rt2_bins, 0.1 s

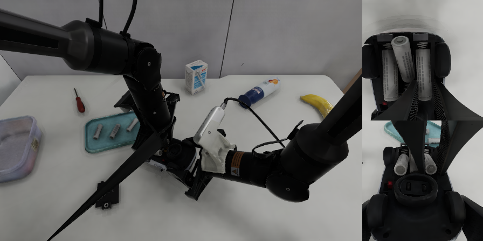R 242 -23 68, 45 75 -49, 88 -47 8, 80. L 283 16 79, 1 -16 -99, 88 -47 9, 16. Camera 3 -15 465, 66 -2 -75, -2 -100 1

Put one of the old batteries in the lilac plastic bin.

0 127 128 128 128 128 130 157 129 129 127 128 126 129 184
